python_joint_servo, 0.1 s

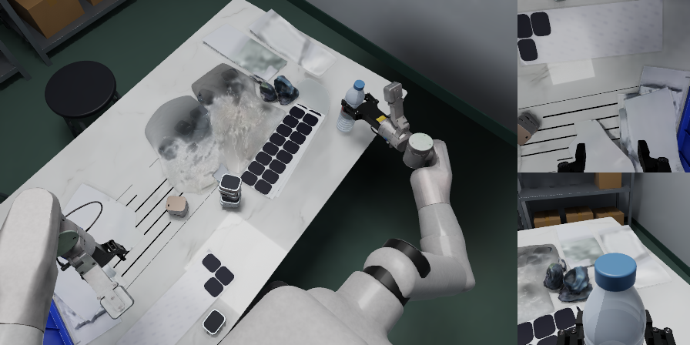R joints -30 32 49 -83 38 9 31, 348 -677 169, 95 -23 -22, -24 -97 -1, 55. L joints -133 18 135 -80 -31 -52 -70, 432 120 289, -4 1 -100, 4 100 1, 55. Camera 89 12 1103, 29 -31 -91, -72 -69 0
right.servo_j([-0.522, 0.566, 0.857, -1.457, 0.658, 0.153, 0.533])
right.gripper.move(0.055)
left.servo_j([-2.319, 0.315, 2.360, -1.395, -0.540, -0.906, -1.223])
left.gripper.move(0.055)

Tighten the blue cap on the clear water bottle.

right.servo_j([-0.419, 0.649, 0.846, -1.293, 0.654, 0.146, 0.483])
right.gripper.move(0.015)
